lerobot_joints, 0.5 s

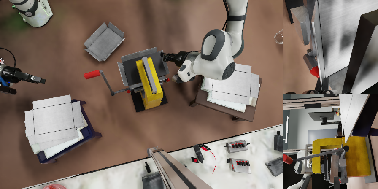R joints -17 17 -7 -139 91 90 -64, 514 -457 219, 41 91 -2, -6 0 -100, 31. L joints -15 41 -7 -75 -36 87 -9, 521 147 214, -60 -48 -65, 10 -84 53, 3. Camera 872 -43 1078, -20 5 -98, 23 97 0
{"right_j1.pos": -17.1, "right_j2.pos": 16.9, "right_j3.pos": -7.3, "right_j4.pos": -138.6, "right_j5.pos": 90.9, "right_j6.pos": 89.6, "right_j7.pos": -64.0, "right_grip.pos": 35, "left_j1.pos": -15.3, "left_j2.pos": 41.2, "left_j3.pos": -7.0, "left_j4.pos": -75.0, "left_j5.pos": -36.5, "left_j6.pos": 87.1, "left_j7.pos": -8.6, "left_grip.pos": 3}

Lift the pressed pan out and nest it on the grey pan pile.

{"right_j1.pos": -19.5, "right_j2.pos": 32.3, "right_j3.pos": -7.6, "right_j4.pos": -123.3, "right_j5.pos": 89.3, "right_j6.pos": 85.5, "right_j7.pos": -67.1, "right_grip.pos": 35, "left_j1.pos": -14.1, "left_j2.pos": 28.8, "left_j3.pos": -8.8, "left_j4.pos": -93.2, "left_j5.pos": -42.4, "left_j6.pos": 86.9, "left_j7.pos": -9.0, "left_grip.pos": 0}
